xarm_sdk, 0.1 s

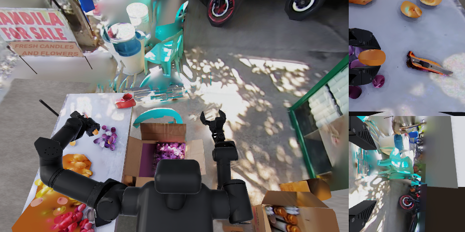R 591 -232 174, 96 14 -24, 15 -99 -1, 108. L 463 573 65, 12 17 -98, 80 -60 -1, 37. Camera -39 3 1198, 49 1 -87, 2 -100 0
right.set_servo_cartesian([591.2, -232.3, 173.5, -178.2, -76.0, 6.6])
right.set_gripper_position(850)
left.set_servo_cartesian([463.0, 572.9, 64.9, -179.7, -12.1, 52.8])
left.set_gripper_position(294)

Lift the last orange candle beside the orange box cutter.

left.set_servo_cartesian([464.9, 602.3, 85.2, -180.6, -16.2, 52.7])
left.set_gripper_position(214)
